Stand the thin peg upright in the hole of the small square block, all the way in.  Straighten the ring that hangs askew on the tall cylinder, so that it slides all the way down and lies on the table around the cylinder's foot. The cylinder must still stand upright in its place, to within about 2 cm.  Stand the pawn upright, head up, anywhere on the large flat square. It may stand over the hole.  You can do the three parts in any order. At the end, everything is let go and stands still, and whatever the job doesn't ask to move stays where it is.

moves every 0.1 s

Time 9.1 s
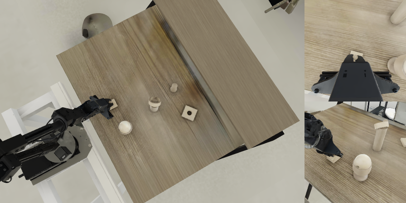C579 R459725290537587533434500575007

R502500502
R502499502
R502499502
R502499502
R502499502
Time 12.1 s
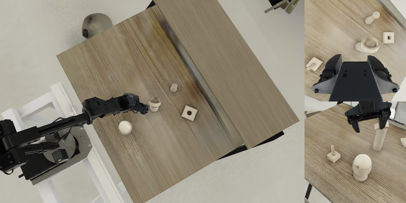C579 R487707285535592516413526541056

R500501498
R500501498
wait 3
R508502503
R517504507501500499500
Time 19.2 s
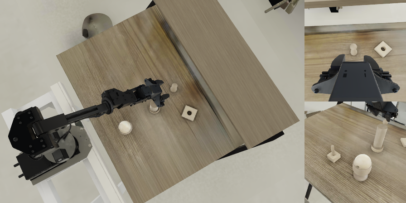C579 R507709299557577529456499590041

R508516511498499503500
R503510505
R501503503
hold
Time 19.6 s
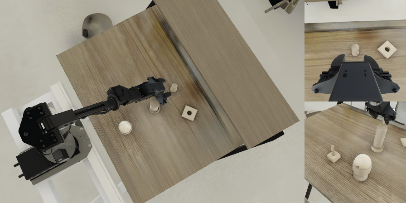C579 R508712301555579528456499590041

hold
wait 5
R504506502
R509512504
R514517503
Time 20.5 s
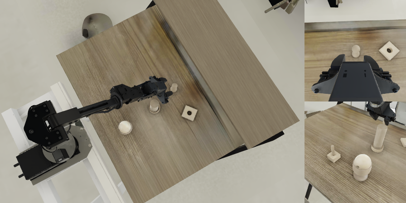C579 R511715302554579528455500589041

R517517502500501500500
R516515501
R514512503
R511508502
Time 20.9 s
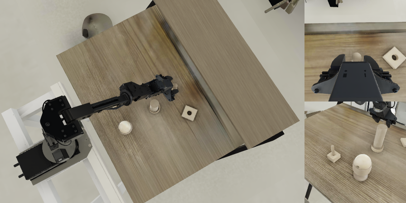C579 R516720305554579528454500589041

R508505501
R505503500
R503501498
R502500497501501500470
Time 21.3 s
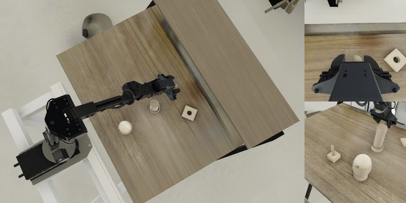C579 R517721306554580528454500589034

R502499498501501500470
R502500497500501500483
R502499497500501500492
R501499498501501500493
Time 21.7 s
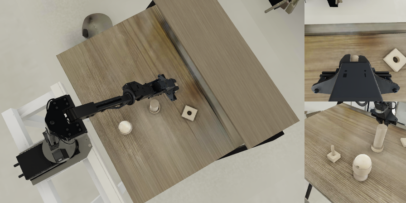C579 R517721305554580528455500589019

R501500499500501500493
hold
hold
hold
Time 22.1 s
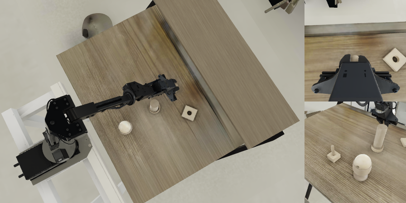C579 R517721305554579528456499590019

hold
R498493493500501501490
R497485486499503501490
R503485470500508499490
R507486457501511498490
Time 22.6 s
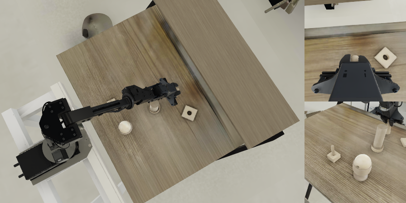C579 R519718298556579524461500592018

R507491451501513499490
R506492454500513499490
R504494466500510500490
R502495476501507500490
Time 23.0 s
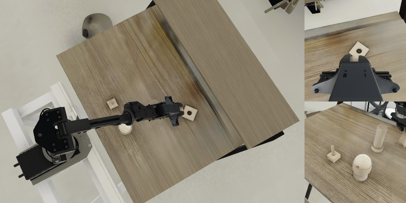C579 R521716282559579515476500597018

R500496489501503499490
R499498496
R498498500
R498498500
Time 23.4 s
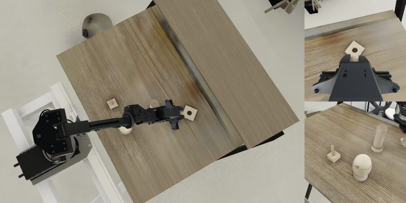C579 R521716280559579514477500597018

R499497500
R499497500
R499498501
hold
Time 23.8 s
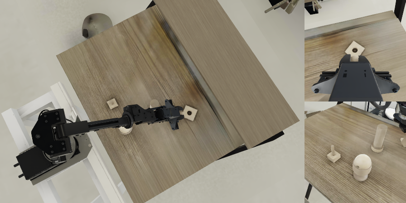C579 R521715280560579514477500597018

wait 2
R506503502500500502490
R513505504499500502490
R520504505
R521508505
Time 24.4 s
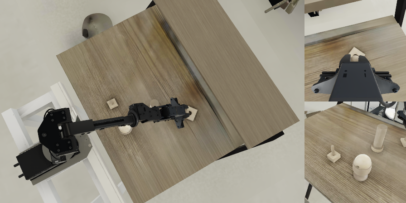C579 R527714282561578515478499597018

R518509505
R515511504
R508513502
R502514500
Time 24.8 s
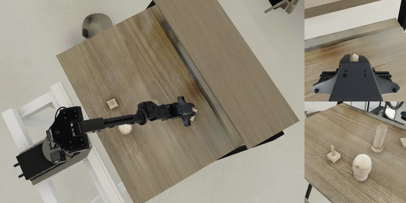C579 R531717283560579515478499597018

R500510499
R500505500
R500503500
R501503500
R501503500
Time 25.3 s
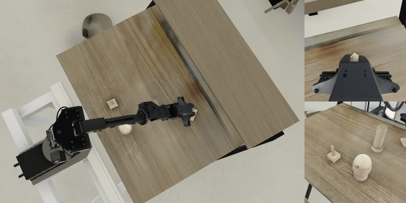C579 R531718283559579514478499597018

R500504500
R500502500
hold
hold
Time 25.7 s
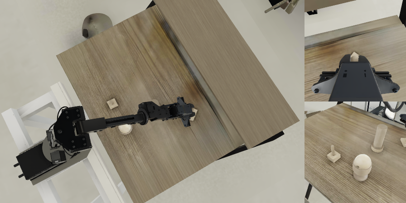C579 R531719283559580514477499597018

R500501500500500500519
R500501501500500500519
R500500501500500500513
hold
